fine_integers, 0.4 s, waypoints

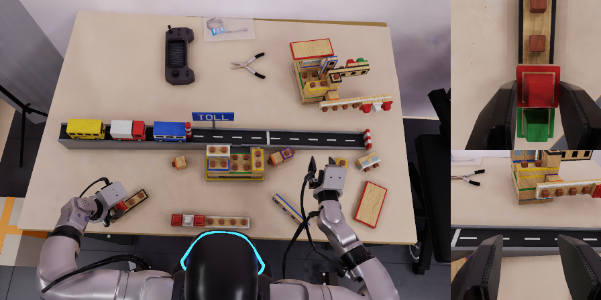R 341 -246 145, 96 3 -26, 3 -100 -1, 43. L 201 307 43, 22 -27 -94, -76 -64 0, 31. Camera 49 -6 985, 34 2 -94, 6 -100 0
34106,-24614,14496,-24807,-249,-18940,4285,20074,30699,4334,26738,-12415,4810,3087

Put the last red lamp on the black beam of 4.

34108,-24606,14505,-24784,-243,-18942,4360,20058,30692,3651,26739,-12435,4727,0
